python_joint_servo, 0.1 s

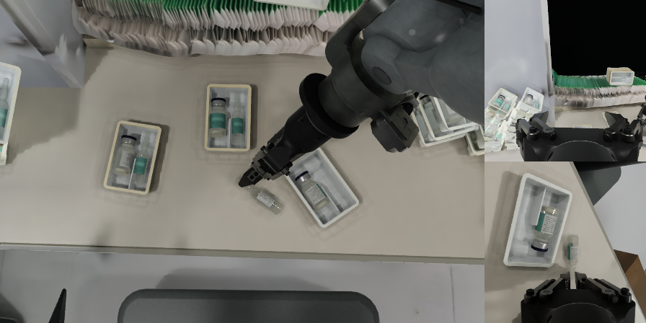R joints 21 72 -111 62 -75 29 38, 431 2 14, -27 52 -81, -68 49 54, 10. L joints 126 -75 -37 -136 -9 -2 1, 289 208 222, 94 -16 -30, -16 -99 0, 89. Camera 288 -3 714, 23 1 -97, 1 -100 -1
right.servo_j([0.366, 1.255, -1.934, 1.080, -1.308, 0.502, 0.668])
right.gripper.move(0.010)
left.servo_j([2.202, -1.309, -0.639, -2.373, -0.152, -0.027, 0.019])
left.gripper.move(0.089)

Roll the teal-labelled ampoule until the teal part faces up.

right.servo_j([0.373, 1.252, -1.934, 1.088, -1.307, 0.504, 0.665])
right.gripper.move(0.001)
